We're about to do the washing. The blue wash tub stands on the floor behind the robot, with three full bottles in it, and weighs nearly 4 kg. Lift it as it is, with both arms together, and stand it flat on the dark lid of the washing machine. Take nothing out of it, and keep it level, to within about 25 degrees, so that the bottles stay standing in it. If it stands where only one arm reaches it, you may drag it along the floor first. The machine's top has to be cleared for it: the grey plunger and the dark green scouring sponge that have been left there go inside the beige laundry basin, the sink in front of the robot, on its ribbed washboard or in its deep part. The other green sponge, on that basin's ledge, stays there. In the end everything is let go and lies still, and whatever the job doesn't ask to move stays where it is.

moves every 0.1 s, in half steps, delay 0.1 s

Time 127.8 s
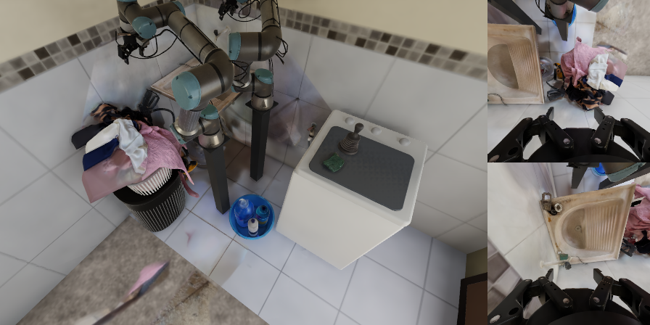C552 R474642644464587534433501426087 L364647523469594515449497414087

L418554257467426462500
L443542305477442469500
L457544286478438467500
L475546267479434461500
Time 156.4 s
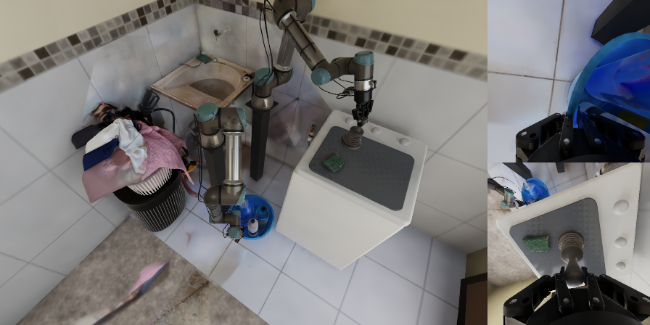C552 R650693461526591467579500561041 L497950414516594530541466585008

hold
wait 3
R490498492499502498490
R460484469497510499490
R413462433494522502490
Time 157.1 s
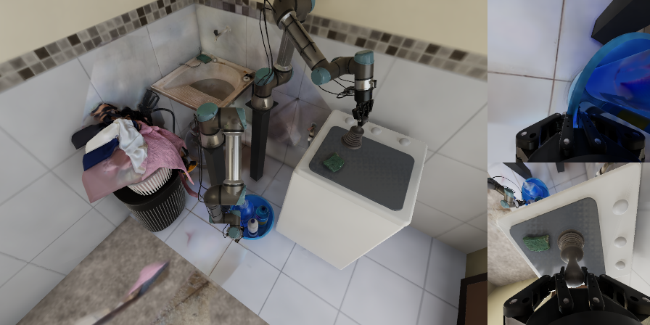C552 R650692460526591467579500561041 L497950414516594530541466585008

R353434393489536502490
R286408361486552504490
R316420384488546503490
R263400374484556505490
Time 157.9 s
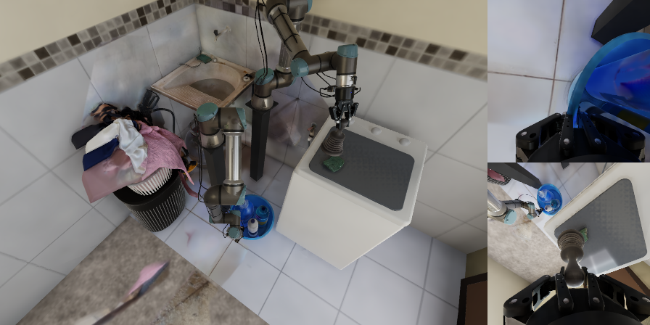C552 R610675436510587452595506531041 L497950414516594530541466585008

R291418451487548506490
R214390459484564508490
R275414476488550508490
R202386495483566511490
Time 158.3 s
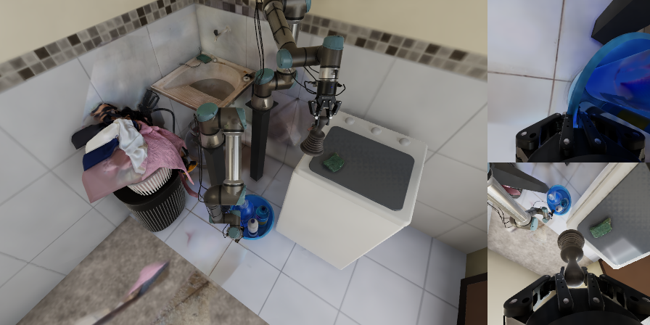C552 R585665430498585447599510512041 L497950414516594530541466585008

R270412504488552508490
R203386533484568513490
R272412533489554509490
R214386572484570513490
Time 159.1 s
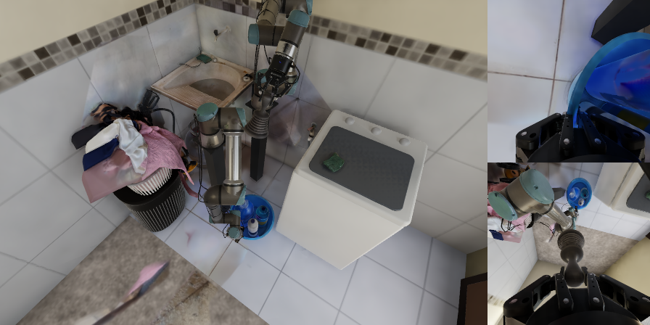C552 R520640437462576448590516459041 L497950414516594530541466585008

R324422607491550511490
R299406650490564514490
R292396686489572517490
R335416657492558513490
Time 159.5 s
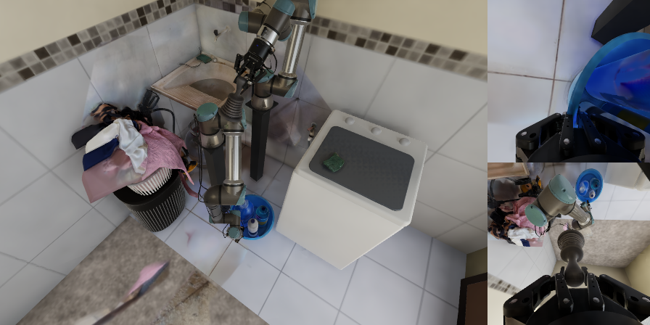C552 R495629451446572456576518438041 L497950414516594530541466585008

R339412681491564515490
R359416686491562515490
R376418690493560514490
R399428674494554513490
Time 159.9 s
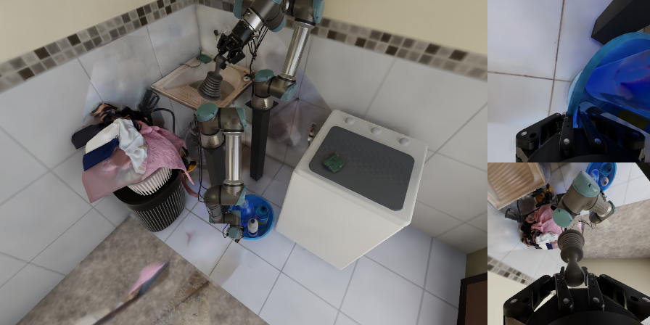C552 R474618472432567469556520419041 L497950414516594530541466585008

R430444637495542511490
R455464592497528507490
R476478554498516504490
R488488529499510503490
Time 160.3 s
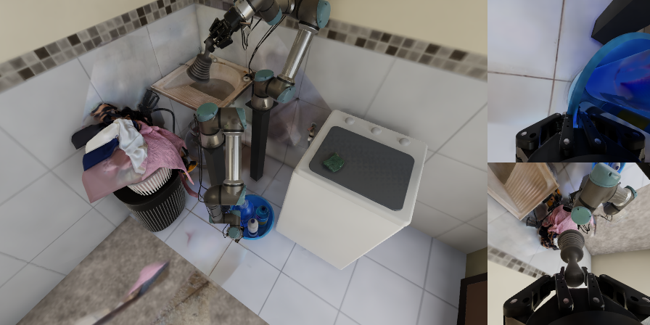C552 R464611489424563481539520410041 L497950414516594530541466585008

R496494515
R497496507
R498498504
hold
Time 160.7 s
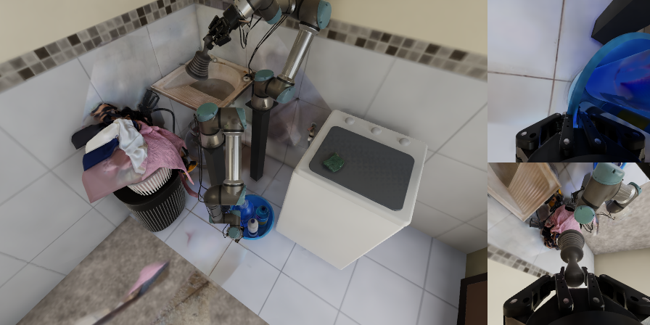C552 R463610492423562484536520409041 L497950414516594530541466585008

hold
hold
R496506501
R476518507501506497490
R447538518502512496490
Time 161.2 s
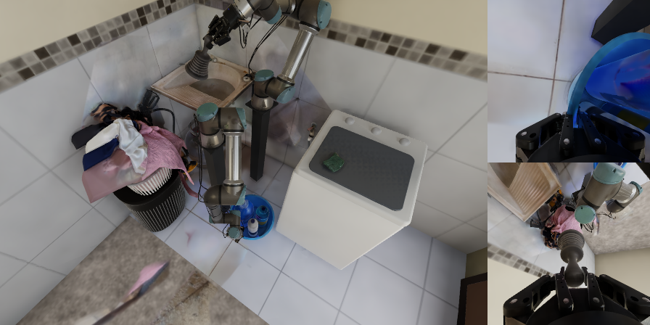C552 R463610492423562484535520409041 L497950414516594530541466585008

R412564534503522493490
R376592556502532492490
R346618583502542489490
R320646616503552486490
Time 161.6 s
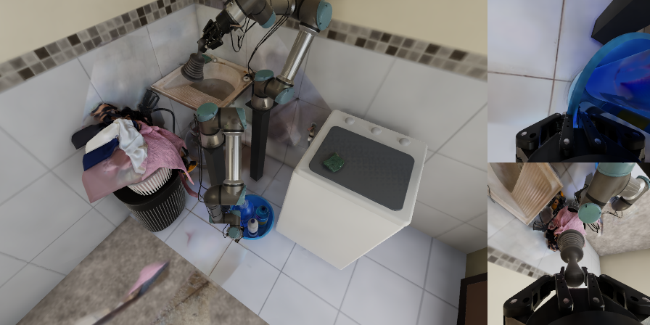C552 R454617496423564491528520406041 L497950414516594530541466585008

R358620601501542487490
R347638632500548486490
R346656669499554484490
R379628643499544488490
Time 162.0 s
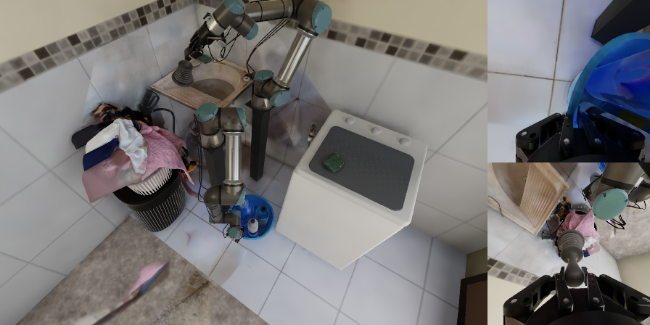C552 R435632509427568506510520403041 L497950414516594530541466585008

R373654685498554487490
R412616642498540489490
R408644688497550488490
R416670735495560484490
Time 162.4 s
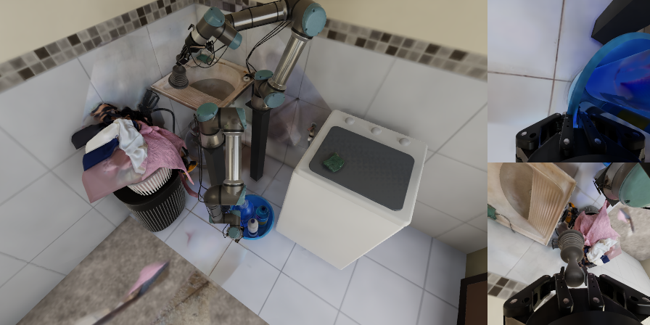C552 R419649528433571521491520402041 L497950414516594530541466585008

R435642699494550487490
R451666741493558486490
R470624680495542489490
R490650720494552487490
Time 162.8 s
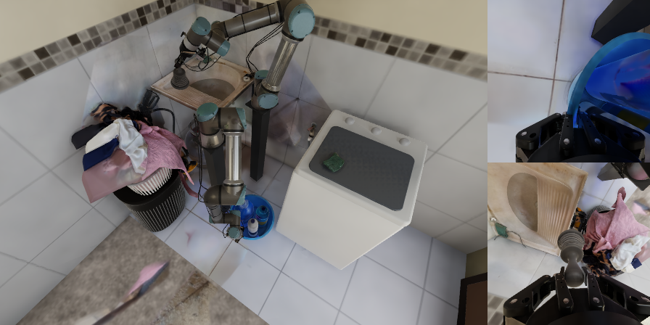C552 R410667554444576533470519406041 L497950414516594530541466585008

R498614667494540492490
R519640710492550488490
R546662740490560488490
R546634700491548489490
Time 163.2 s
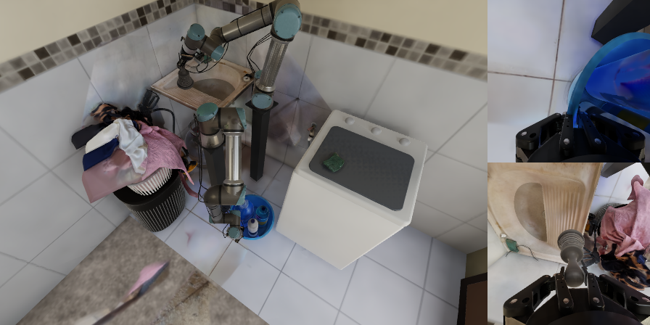C552 R410682577454579541454519413041 L497950414516594530541466585008

R572650718489556491490
R600654720488558489490
R585622672490548492490
R607628673488552493490
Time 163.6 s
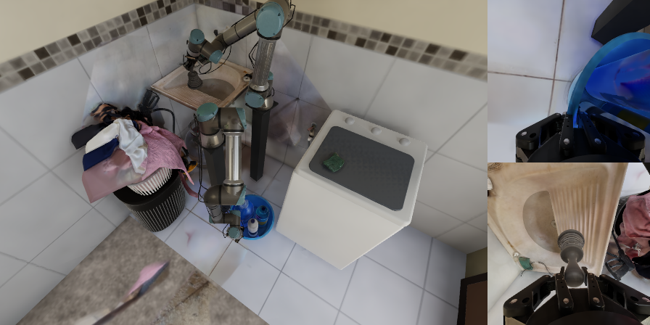C552 R417700604468582547436518426041 L497950414516594530541466585008

R622626664488552493490
R638628658487554494490
R644622645487552494490
R635608621487548494490
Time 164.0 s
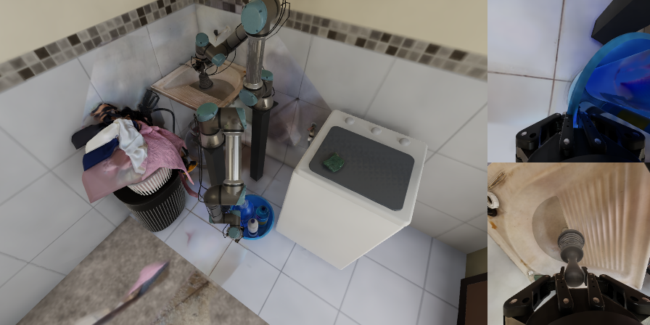C552 R431715624482585549421517440041 L497950414516594530541466585008

R617588593489538495490
R588564564492528498490
R559542538494518499490
R535524520497510499490
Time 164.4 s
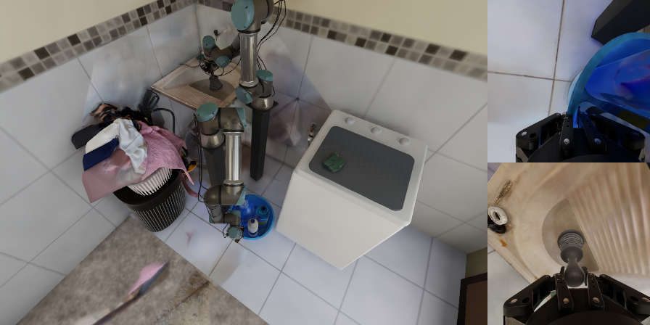C552 R444726636491588547413516453041 L497950414516594530541466585008

R517514508
R509508503
R503504501
hold
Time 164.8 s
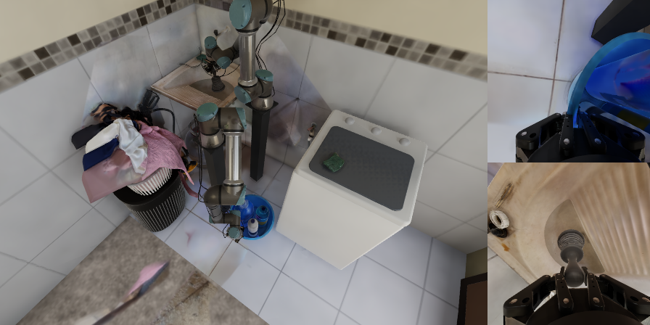C552 R448728639493588547411516457041 L497950414516594530541466585008

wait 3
R498508504
R493532512
R487566523
R482604534
R480640539
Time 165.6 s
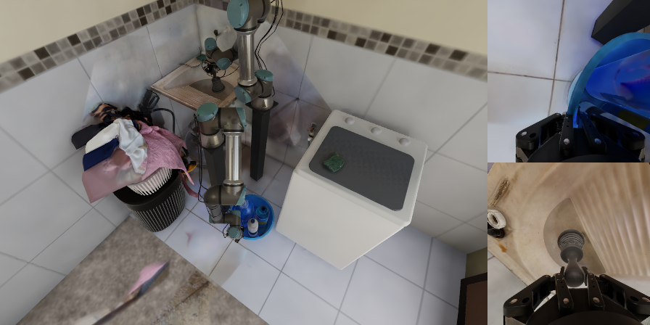C552 R448731639493588546411516457041 L497950414516594530541466585008

R487666538
R494680530
R503676522
R508658512
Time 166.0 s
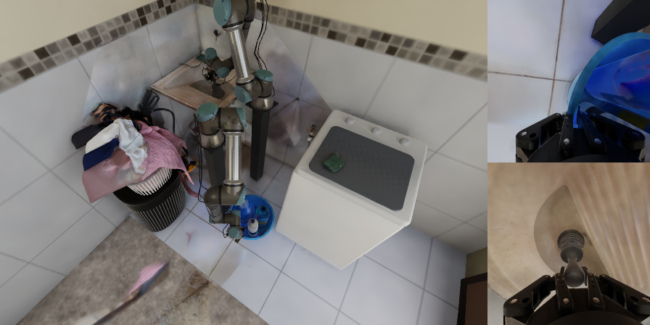C552 R446751644493588546411516457041 L497950414516594530541466585008

R509622506
R507580503
R503546501
R500524500
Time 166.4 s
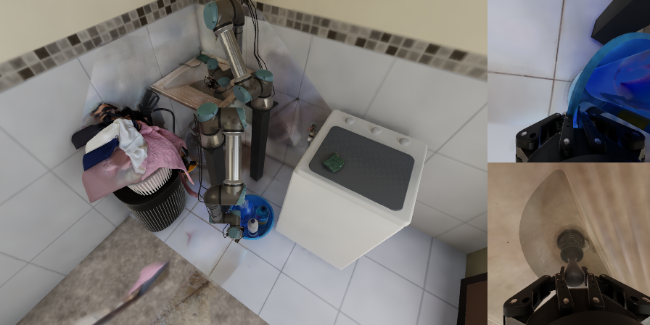C552 R447767645493588546411516457041 L497950414516594530541466585008

R500510500
R498506501
hold
hold
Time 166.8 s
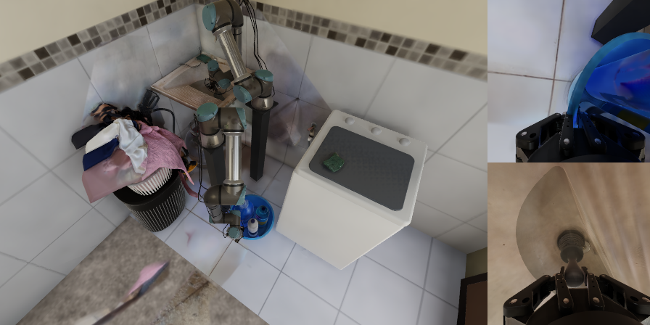C552 R447769645493588546411516457041 L497950414516594530541466585008

R498500501500500500540
R500498500500500500540
R500498500500500500540
R500498500500500500540
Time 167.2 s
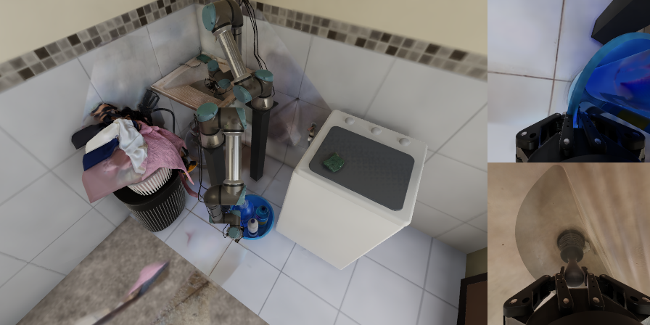C552 R447769646493588546411516457044 L497950414516594530541466585008

R500486500500500500539
R500474500500500500525
R500462500500500500511
R502456499500500500507
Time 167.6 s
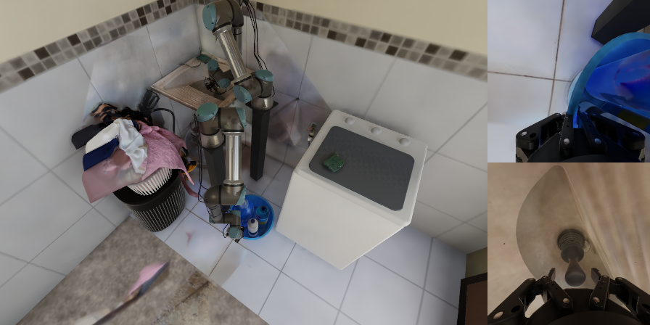C552 R446768646493588546411516457083 L497950414516594530541466585008

R502454499
R502452499
R502452499
R502452499
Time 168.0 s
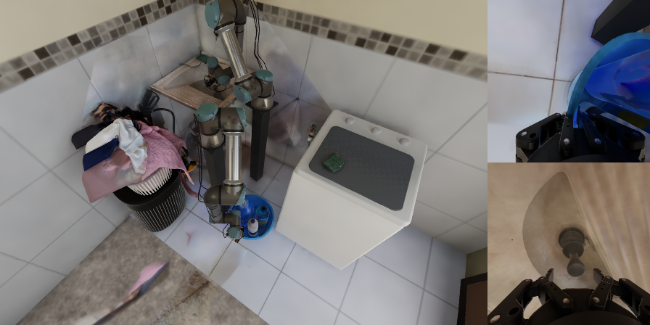C552 R446762646493588546411516457087 L497950414516594530541466585008

R502464499
R502476499
R502486499
R502494499
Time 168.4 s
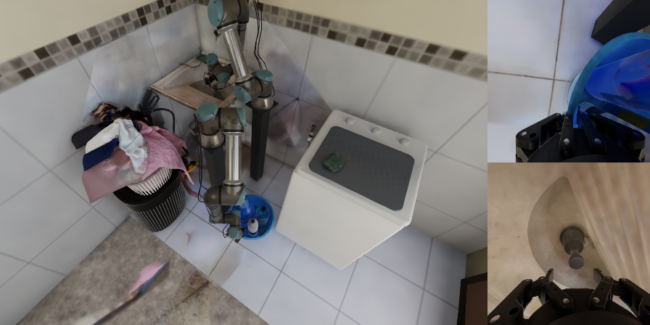C552 R446757646493588546411516457087 L497950414516594530541466585008

hold
hold
hold
hold
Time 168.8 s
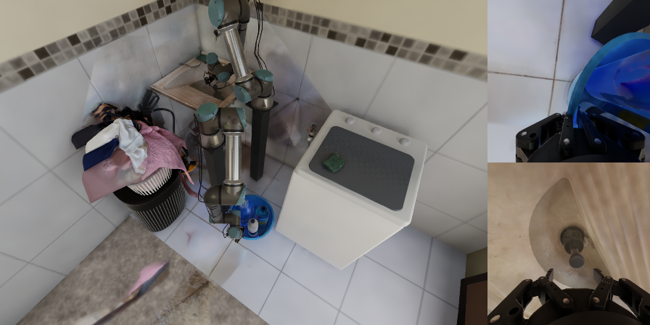C552 R447757646493588546411516457087 L497950414516594530541466585008

hold
R494498494
R481490482501498502500
R459478463501494502500
R433460434502490503500
R407440406502486506500
R386420371503482508500
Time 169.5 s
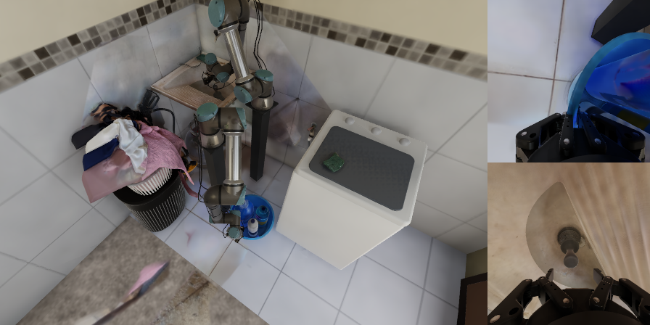C552 R443755641492588546412515455087 L497950414516594530541466585008

R374402334504478509500
R368384297503474512500
R399406332504478509500
R407392305502476511500
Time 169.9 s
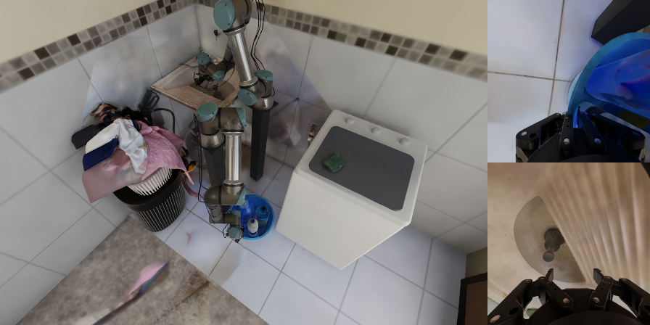C552 R428744623484587546416513448087 L497950414516594530541466585008

R419380276503474512500
R439400317502478511500
R451382281502476513500
R471368253500472514500
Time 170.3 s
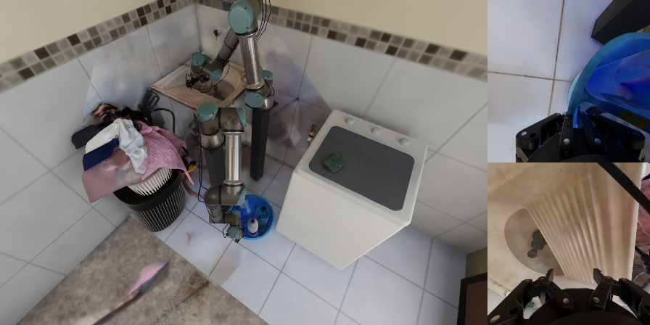C552 R418732600476586545421510439087 L497950414516594530541466585008

R484392297501478512500
R504374267500474514500
R531362249498472516500
R532386299499476513500
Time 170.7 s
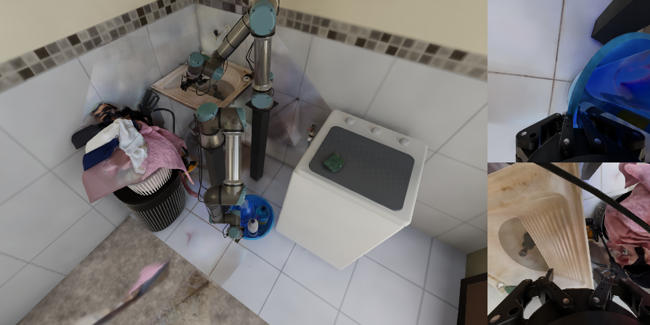C552 R415718573467584542427506432087 L497950414516594530541466585008

R559372281497474514500
R586364278496472515500
R573390324496478512500
R599382320496474515500
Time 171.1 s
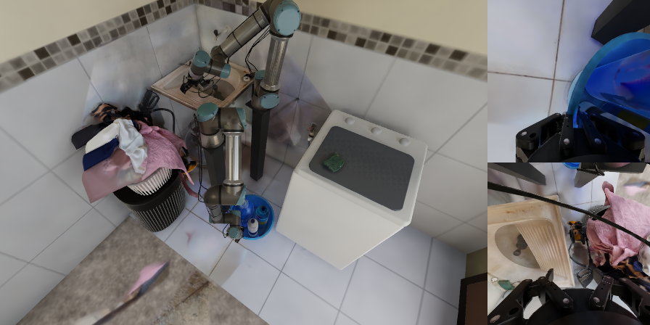C552 R421703546458583537435501424087 L497950414516594530541466585008

R619378325494474516500
R640372328492472517500
R615398369493478512500
R620402385493478512500
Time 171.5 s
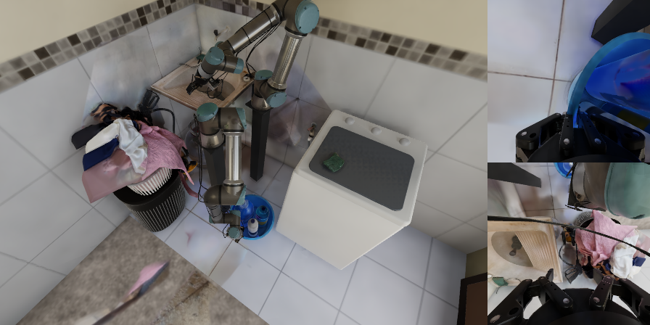C552 R434689525449581530444496417087 L497950414516594530541466585008

R619410405492480510500
R617416416492482510500
R606426432492484510500
R583442452494488506500
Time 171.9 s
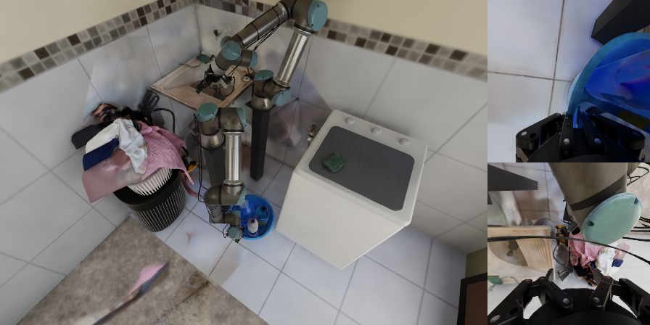C552 R448678512443579523451491413087 L497950414516594530541466585008

R555462471496492505500
R532476483498494504500
R516486492
R508492497
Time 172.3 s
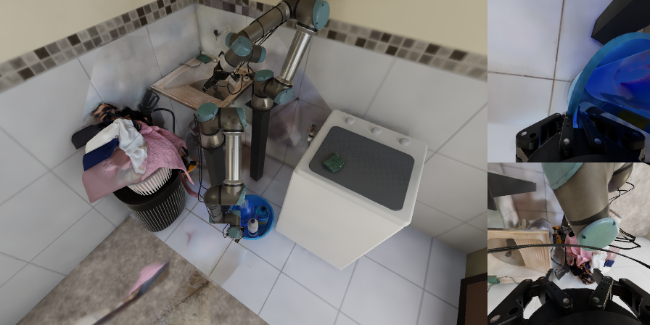C552 R456673507441578519455488411087 L497950414516594530541466585008

R503494498
R502496499
hold
hold
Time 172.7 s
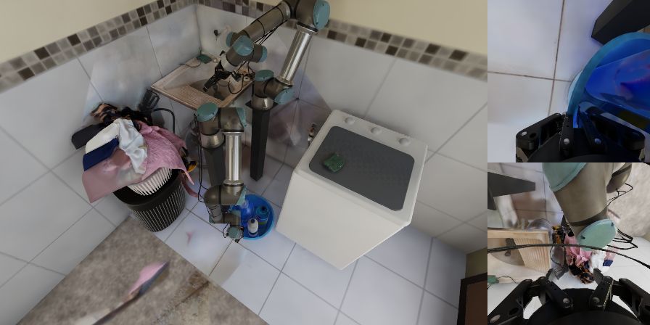C552 R457672507440578519456487411087 L497950414516594530541466585008

R503500491499498498500
R512504461499492496500
R529512414498480489500
R555520355496466483500
R591530301496452476500
R636542252496440469500
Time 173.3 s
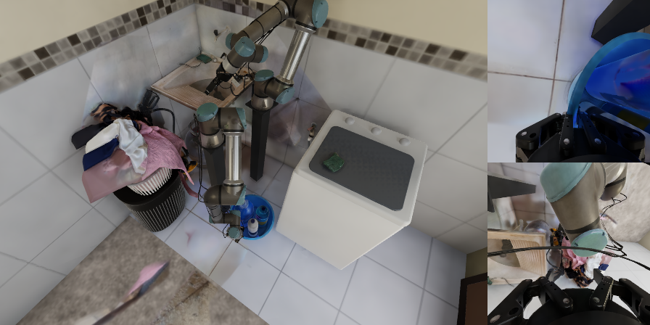C552 R460673498441580514462488408087 L497950414516594530541466585008

R620536296497450473500
R665546274499442469500
R629534336500458478500
R687548307501448473500
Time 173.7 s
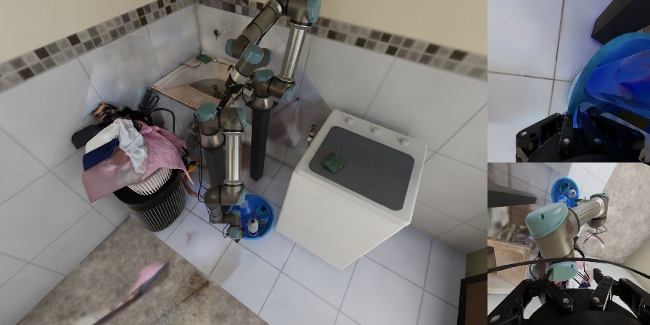C552 R475678471449586500483490402087 L497950414516594530541466585008

R649538356503460479500
R719554327506448472500
R675542370505460478500
R750560349507446471500
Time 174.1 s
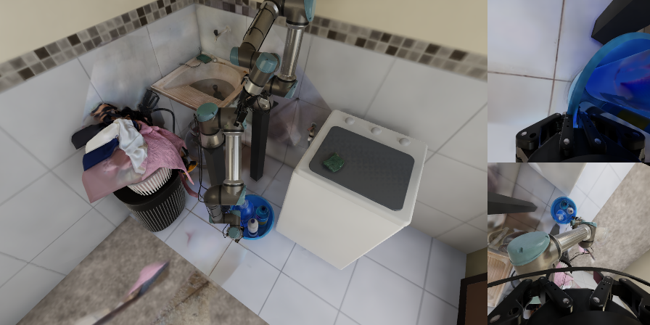C552 R492682454458590493499491400087 L497950414516594530541466585008

R699548388506458477500
R776564377510448472500
R717552412510460479500
R792568412514450474500
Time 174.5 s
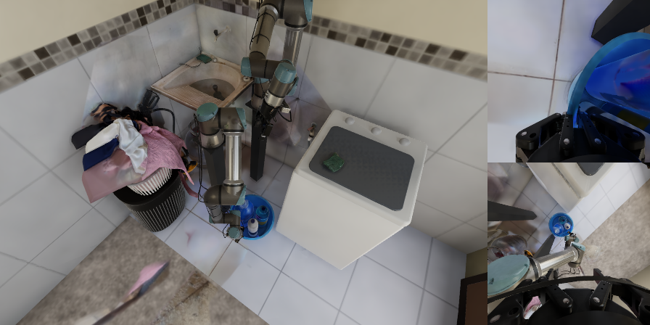C552 R522689435471595487521493402087 L497950414516594530541466585008

R726554439511462481500
R795570449515452476500
R726554468512464482500
R785570485516456480500
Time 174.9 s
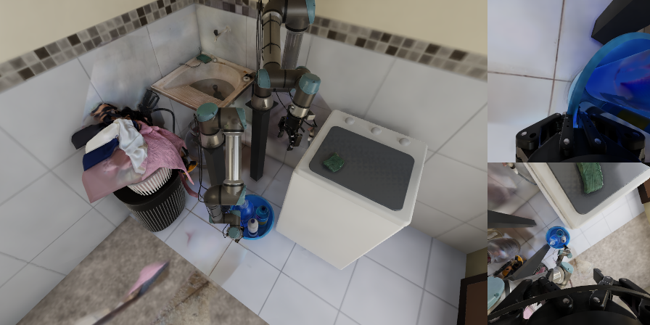C552 R553696427482598488538495408087 L497950414516594530541466585008

R717554495513466484500
R763566513517460482500
R699552515513470487500
R730560533514466486500
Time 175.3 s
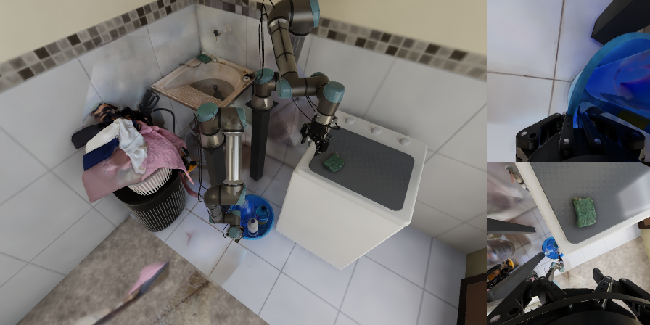C552 R583703425491599491552497415087 L497950414516594530541466585008

R736564548517466486500
R728562555516466487500
R687552551515472490500
R629536539510482493500
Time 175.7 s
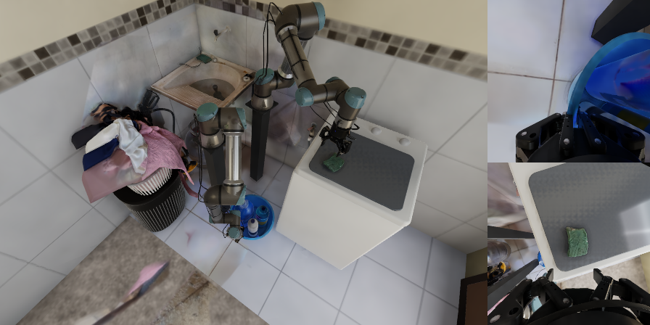C552 R610710430498600497564499423087 L497950414516594530541466585008

R576522524507490496500
R539512512503496498500
R519508507
R508506502
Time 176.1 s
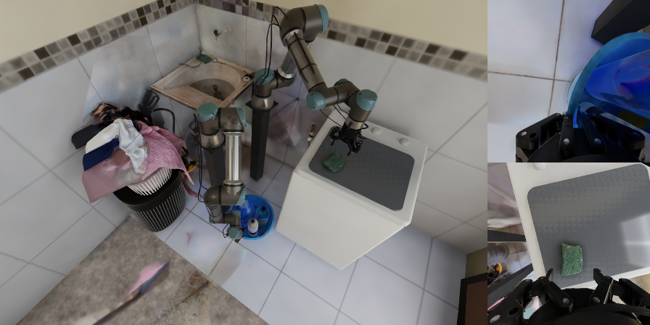C552 R622713434500600499568500427087 L497950414516594530541466585008

R504504502
hold
hold
hold
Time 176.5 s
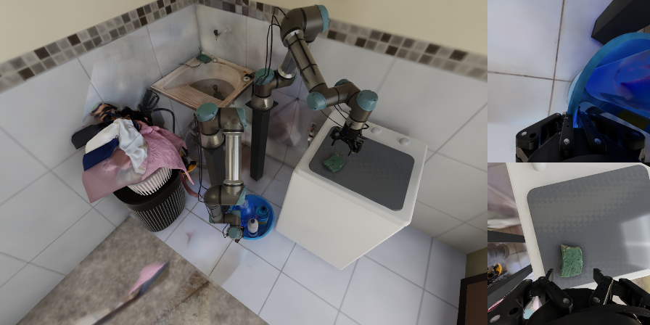C552 R623714434500600500568500427087 L497950414516594530541466585008

hold
R499530496
R500600493500508500500
R498666494500512500500
R496682498500514500500
R496646501500512500500
R495598503500508500500
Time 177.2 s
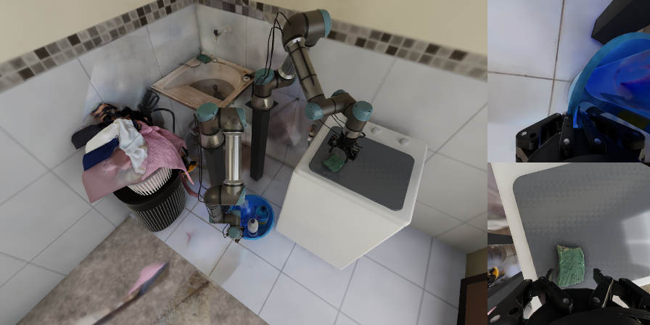C552 R623729433500600500566500424087 L497950414516594530541466585008

R495554503
R497528502
R497514502
R497506502
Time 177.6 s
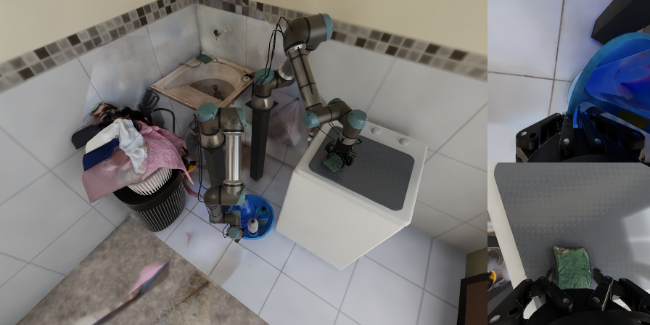C552 R623738433500600500564499423087 L497950414516594530541466585008

R498502501
hold
hold
hold
R500498500500500500460
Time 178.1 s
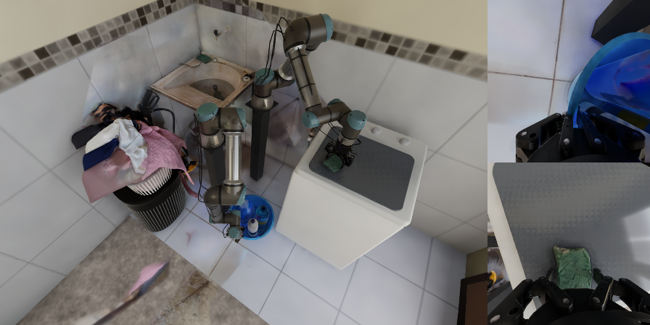C552 R623738434500600500563500423087 L497950414516594530541466585008

R500498500500500500460
R500498500500500500460
hold
R500498500500500500460
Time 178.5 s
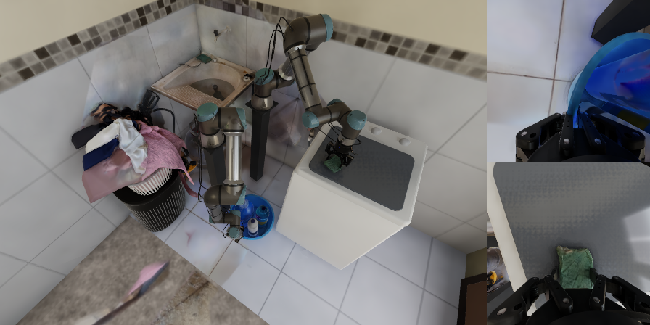C552 R622739434500600500563500423068 L497950414516594530541466585008

R500498500500500500460
R500486500500500500460
R499474498500500500460
R501462497
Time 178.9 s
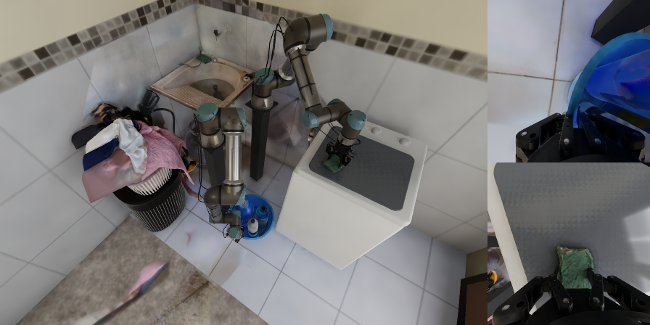C552 R622738434500600500563500423063 L497950414516594530541466585008

R501456497
R500452500
R500452500
R500450500
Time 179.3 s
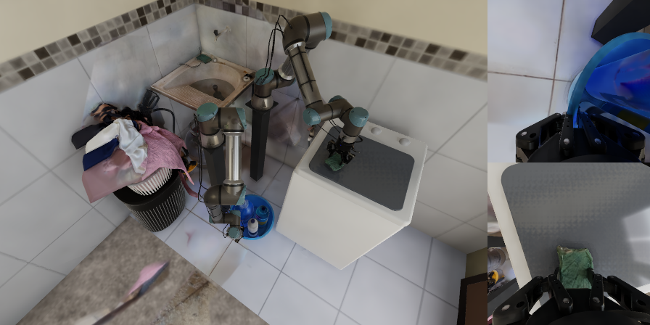C552 R622733434500600500563500423063 L497950414516594530541466585008

R500452500
R500464500
R500474500
R500486500
